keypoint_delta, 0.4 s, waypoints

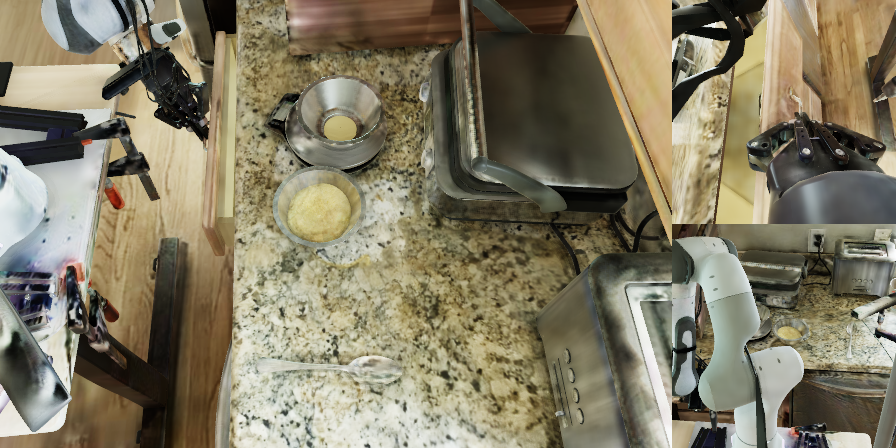R -250 869 652, 52 68 -51, -81 58 -6, 8. Camera 755, 1 89 46, 100 -1 0

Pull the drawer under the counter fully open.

R460501498494504498506495499
